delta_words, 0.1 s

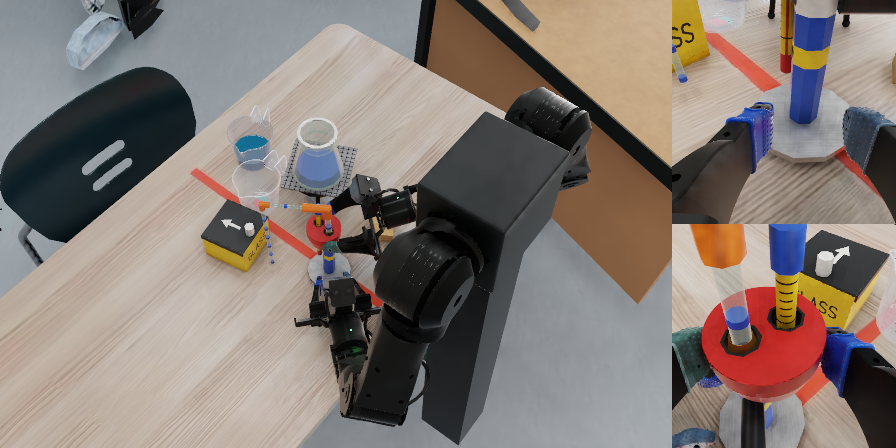R -10 1082 719, -93 35 -15, -16 0 99, 62. L 3 1163 665, -18 20 96, 98 0 18, 40. Camera 1206, 1 83 56, 100 -1 0

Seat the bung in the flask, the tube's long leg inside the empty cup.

R right 7 down 12 near 1 tipright 2 close 40 L left 3 down 4 away 16 tipaway 0 open 1
